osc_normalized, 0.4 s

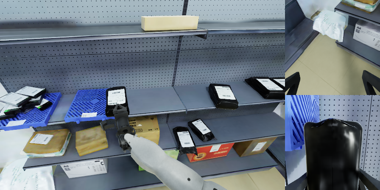R 677 -294 97, 91 -42 0, 0 1 100, 58. L 596 282 -132, 78 8 -62, -1 -99 -14, 90. Base. Head -44 37. Camera 176 7 618, 58 -55 -60, -69 -72 0

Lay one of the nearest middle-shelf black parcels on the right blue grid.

[0.416, 0.626, -0.038, 0.017, 0.001, 0.081, 0.62, 0.000, 0.000, 0.000, 0.000, 0.000, 0.000, -0.99, 0.000, 0.000, -0.001, 0.000, 0.000]
